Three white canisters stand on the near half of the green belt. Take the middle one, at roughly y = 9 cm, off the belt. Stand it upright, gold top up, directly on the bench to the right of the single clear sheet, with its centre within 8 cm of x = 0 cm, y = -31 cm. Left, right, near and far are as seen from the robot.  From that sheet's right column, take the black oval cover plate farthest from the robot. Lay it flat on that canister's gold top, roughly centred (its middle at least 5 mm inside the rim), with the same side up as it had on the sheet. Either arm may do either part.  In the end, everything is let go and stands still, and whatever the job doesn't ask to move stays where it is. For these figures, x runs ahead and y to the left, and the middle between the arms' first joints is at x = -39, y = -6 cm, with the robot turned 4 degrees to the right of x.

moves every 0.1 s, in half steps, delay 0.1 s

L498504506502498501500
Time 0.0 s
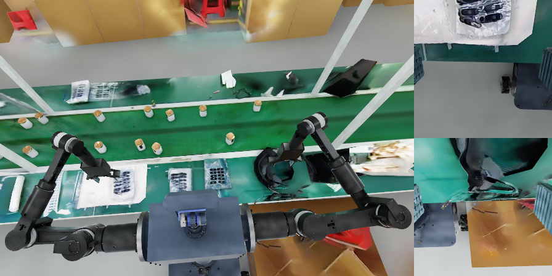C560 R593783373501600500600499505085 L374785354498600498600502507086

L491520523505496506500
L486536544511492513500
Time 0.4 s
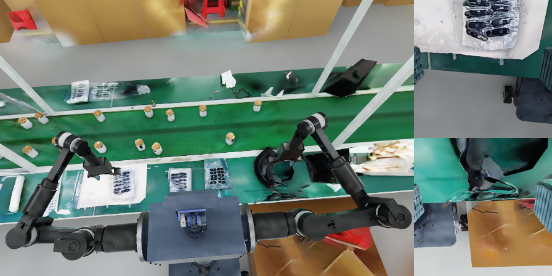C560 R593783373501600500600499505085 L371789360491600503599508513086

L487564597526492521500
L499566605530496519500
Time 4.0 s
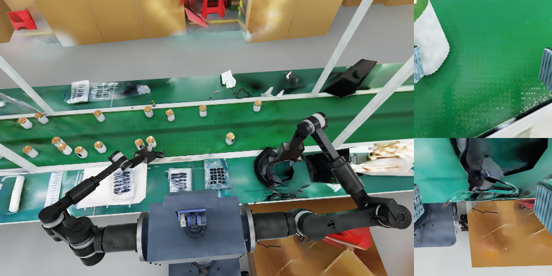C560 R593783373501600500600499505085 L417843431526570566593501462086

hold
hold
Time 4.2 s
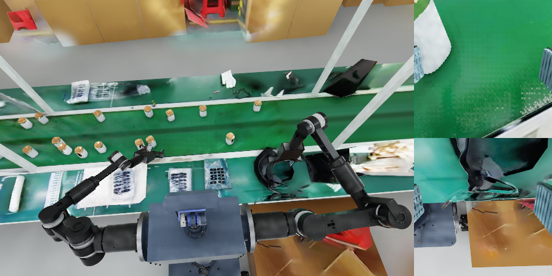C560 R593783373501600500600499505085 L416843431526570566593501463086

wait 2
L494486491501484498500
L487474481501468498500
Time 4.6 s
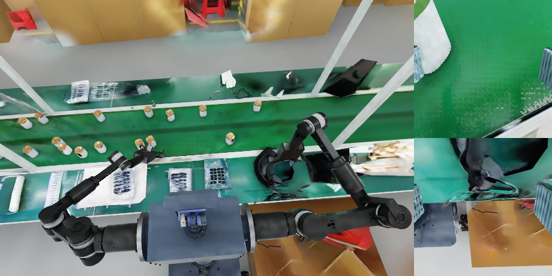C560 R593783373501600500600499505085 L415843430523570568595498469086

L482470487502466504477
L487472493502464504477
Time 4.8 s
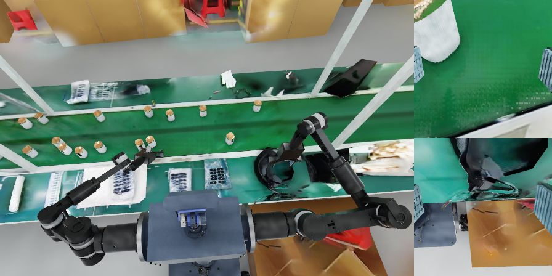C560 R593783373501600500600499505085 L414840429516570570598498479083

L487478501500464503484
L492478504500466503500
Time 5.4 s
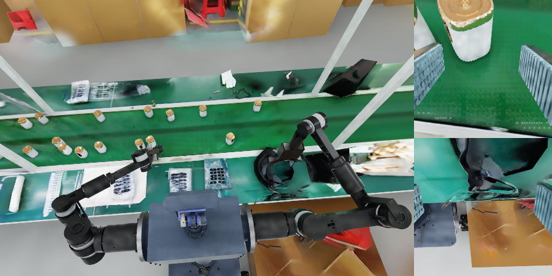C560 R593783373501600500600499505085 L411834430486570571598499519061

L499496509500484500500
L500496507500486500500
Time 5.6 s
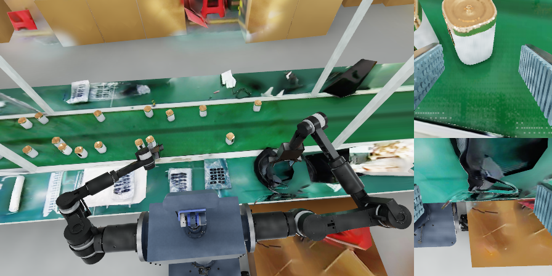C560 R593783373501600500600499505085 L410834431482569570597499526061

L500496507500488500500
L498496506500488500500
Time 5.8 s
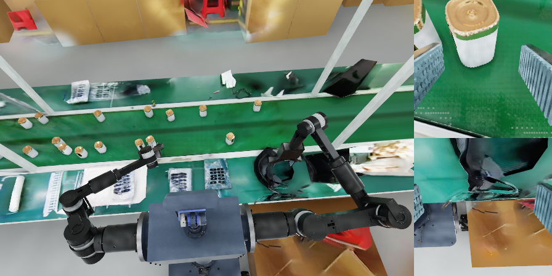C560 R593783373501600500600499505085 L410833432477569569595500532061

L499498504500488500500
L501498506500490500500
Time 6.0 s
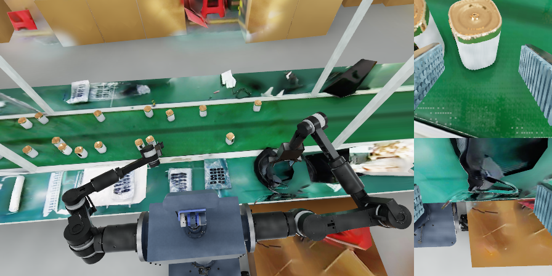C560 R593783373501600500600499505085 L410833433474569567593499536061

L501498506500492500500
L499498504500490500500
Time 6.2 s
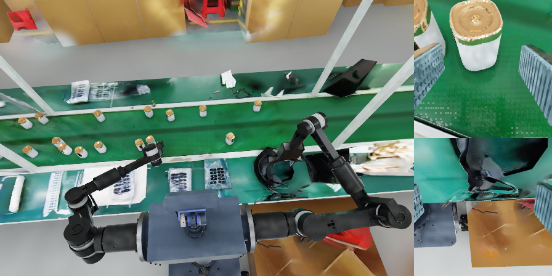C560 R593783373501600500600499505085 L410833433472569566592500539061

L499498504500490500500
L499498504500492500500
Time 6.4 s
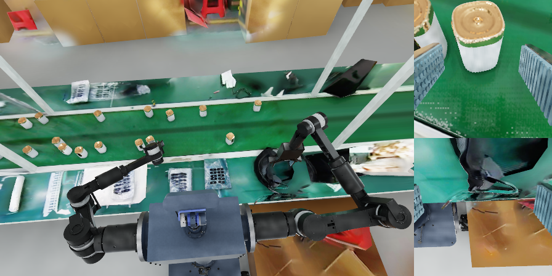C560 R593783373501600500600499505085 L409832434469569565590500543061

L500498503500492500500
L500498503500490500500
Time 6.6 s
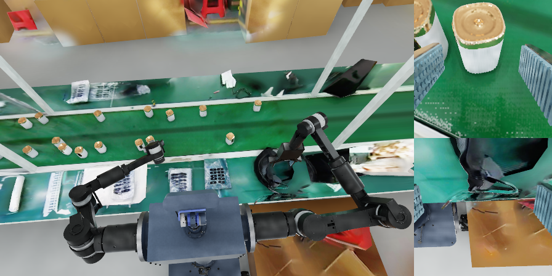C560 R593783373501600500600499505085 L409832434468569565589500545061

L499498504500488500500
L499498504500486500500
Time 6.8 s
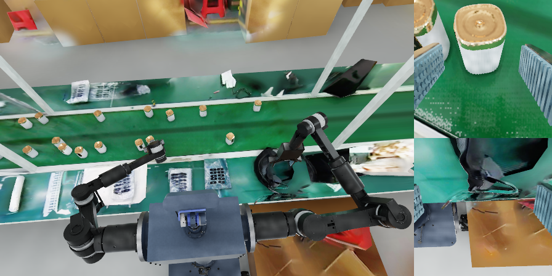C560 R593783373501600500600499505085 L409832434464569563587500550061

L501498506500486500500
L501498506500486500500
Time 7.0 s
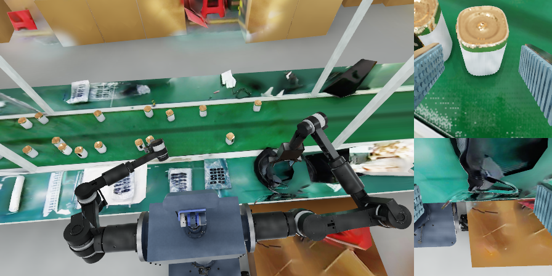C560 R593783373501600500600499505085 L409832435461569561584500554061

L500498503500490500500
hold
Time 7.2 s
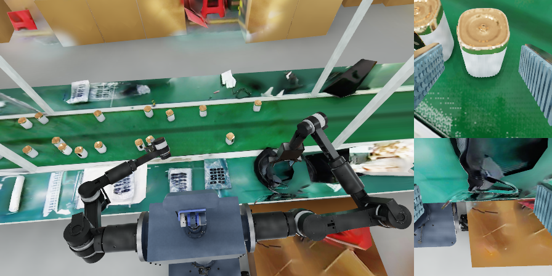C560 R593783373501600500600499505085 L409832435459569559582499557061

hold
hold
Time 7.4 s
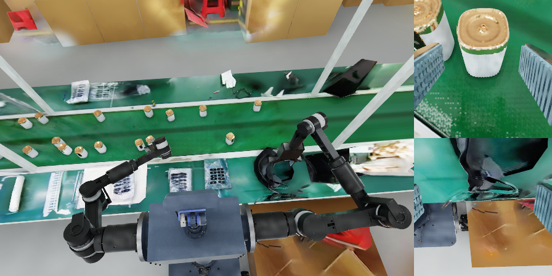C560 R593783373501600500600499505085 L409832435459569559582500558061

hold
L495514511
L479544536500496500500
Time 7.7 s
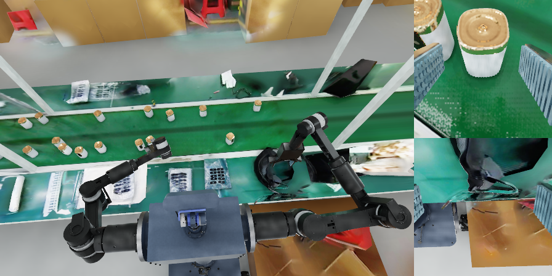C560 R593783373501600500600499505085 L408832436458569559581500558061

L466564552
L473554537499498502500
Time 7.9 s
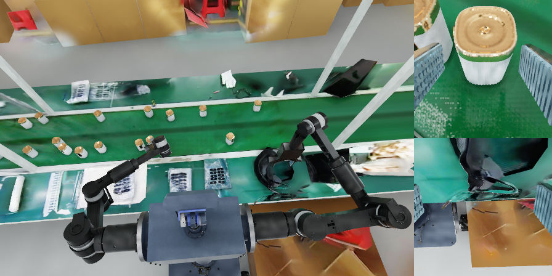C560 R593783373501600500600499505085 L404840441457570558580499560061

L487526515
L496504502
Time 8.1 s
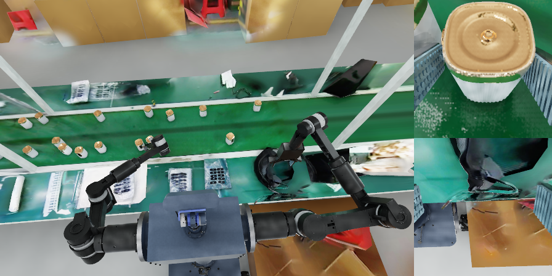C560 R593783373501600500600499505085 L402843443456570557579500561061

hold
hold
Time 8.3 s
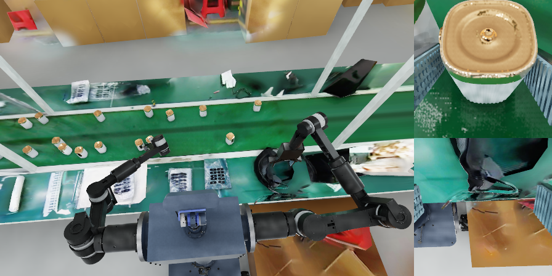C560 R593783373501600500600499505085 L402843443456570557579500561061

hold
L500500500500500500482
L500500500500500500482
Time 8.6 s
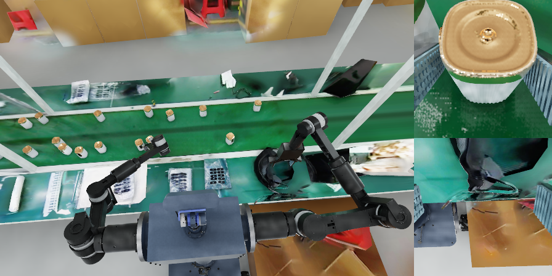C560 R593783373501600500600499505085 L402843443456570557579500561058

L500500500500500500488
L500500500500500500495
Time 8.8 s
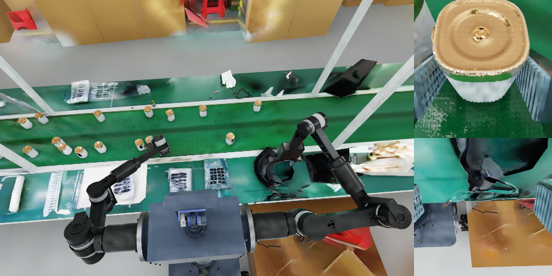C560 R593783373501600500600499505085 L402843443456570557579500561049

L500500500500500500495
L500500500500500500495
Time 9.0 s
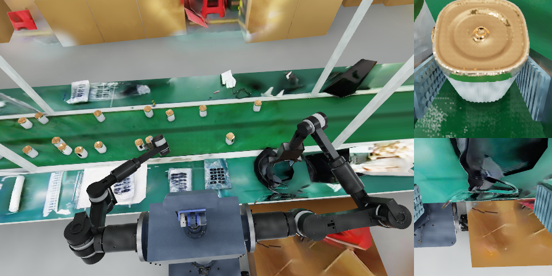C560 R593783373501600500600499505085 L402843443456570557579500561049

L500486500500500500505
L500468500
L510440497502504501500
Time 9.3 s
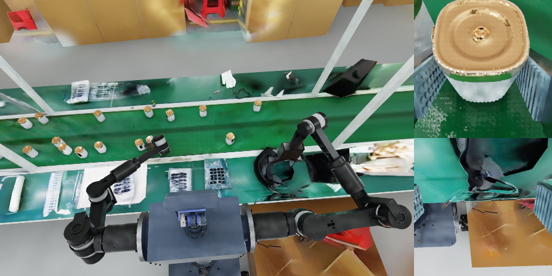C560 R593783373501600500600499505085 L404841443457570557580500560049

L519422494502508501500
L535414486500520500500
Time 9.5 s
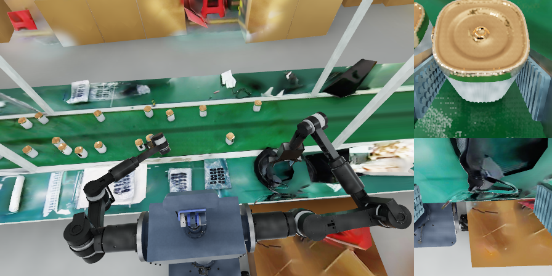C560 R593783373501600500600499505085 L406832443458569559582500558049

L554410480500534500500
L563414474501536498500
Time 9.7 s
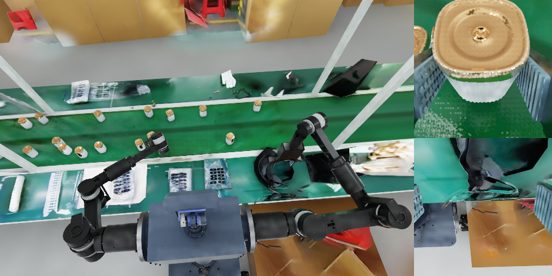C560 R593783373501600500600499505085 L411825441464569562587500550049

L567420472501536498500
L573420471500538500500
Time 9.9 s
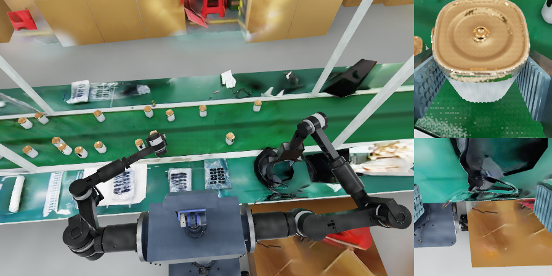C560 R593783373501600500600499505085 L419814437475570567594500534049

L574424472500536500500
L578426470501536498500
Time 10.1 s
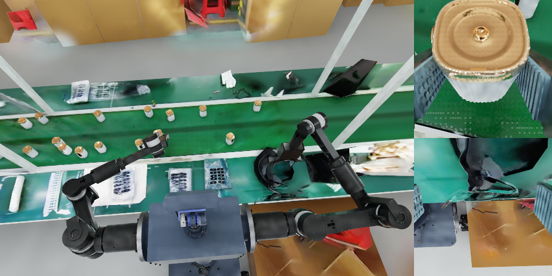C560 R593783373501600500600499505085 L428806434485570570598501520049

L580426467501538498500
L552452478501524498500
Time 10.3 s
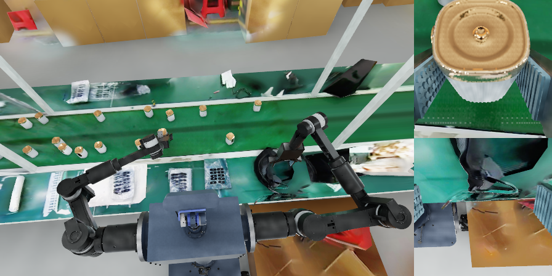C560 R593783373501600500600499505085 L434800431493569572600501509049

L524482490500508500500
L517492493500506500500
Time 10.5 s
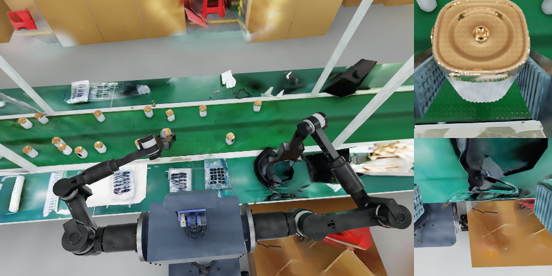C560 R593783373501600500600499505085 L439796429499569572600500502049

L516490494500506500500
L511492495500506500500
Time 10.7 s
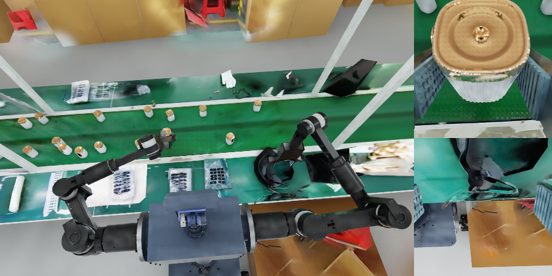C560 R593783373501600500600499505085 L440795429499569572600500501049

L511492495
L512492497500504500500
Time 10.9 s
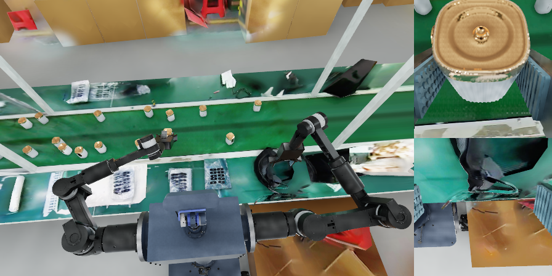C560 R593783373501600500600499505085 L442794428502570572600500498049

L510494497
L508496496500504500500
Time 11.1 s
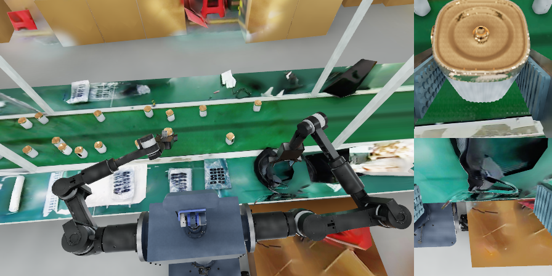C560 R593783373501600500600499505085 L442793428502569572600501497049

L510494497
L507494497500502500500
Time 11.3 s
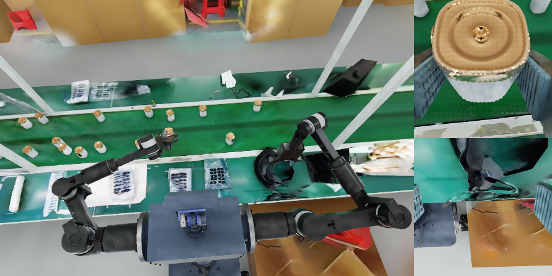C560 R593783373501600500600499505085 L444793427503569572600501496049

L507496497500504500500
L506496499
